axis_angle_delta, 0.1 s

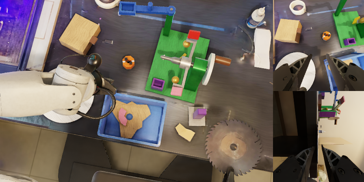R 157 -285 3, 100 -2 -1, 1 0 100, 25. L 357 155 103, 39 -12 -91, -22 -97 3, 48. Camera 107 1 1068, 23 4 -97, 18 -98 0

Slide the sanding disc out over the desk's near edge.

right position: 0.0 0.0 0.0; rotation: 0.97 0.24 -0.04 0.1; gripper: 2.6
left position: 1.3 3.2 -1.5; rotation: -0.04 0.52 0.85 2.9; gripper: 5.0
